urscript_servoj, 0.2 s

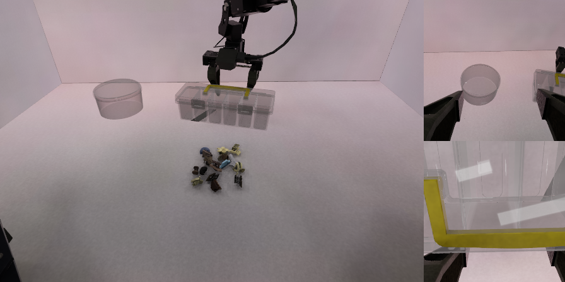R joints 25 60 -47 -1 74 -139, 528 -35 50, 3 1 -100, 24 97 2, 69. L joints -5 -55 61 -5 19 0, 270 268 335, 90 -12 -42, -9 -99 9, 69. Camera -101 11 337, 81 1 -59, 1 -100 -1
servoj([0.4309, 1.0538, -0.8147, -0.0253, 1.2843, -2.4180]) # right
rq_move(0) # right
servoj([-0.0874, -0.9637, 1.0582, -0.0865, 0.3350, -0.0032]) # left
rq_move(0) # left

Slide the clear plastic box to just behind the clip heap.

servoj([0.4920, 0.9971, -0.7397, -0.0286, 1.2978, -2.4603]) # right
